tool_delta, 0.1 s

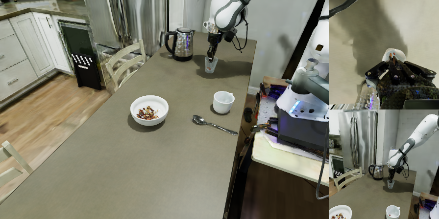R 269 548 1044, 2 100 1, -44 2 -90, 10. Camera 620, 0 67 74, 100 0 0

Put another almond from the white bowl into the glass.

R503504508498499501514
